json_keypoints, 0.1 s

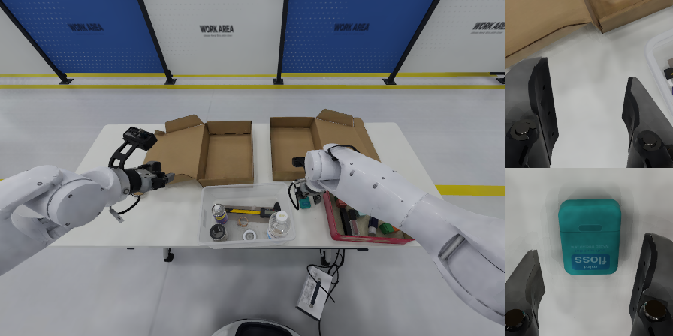R 536 -160 37, 12 1 -99, 8 -100 0, 54. L 520 281 221, 66 -25 -71, -36 -93 0, 40. Camera 214 24 682, 58 2 -82, 1 -100 -1
{"right": {"points": [521.5, -161.9, 156.3, 533.2, -123.6, 37.4, 539.2, -197.0, 37.2]}, "left": {"points": [441.0, 311.2, 306.1, 509.3, 252.9, 221.1, 530.9, 308.9, 221.2]}}

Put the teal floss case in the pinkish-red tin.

{"right": {"points": [521.3, -162.6, 146.4, 533.1, -124.8, 27.3, 538.8, -198.2, 27.3]}, "left": {"points": [441.1, 311.4, 306.2, 509.1, 252.4, 221.2, 531.1, 309.3, 221.2]}}
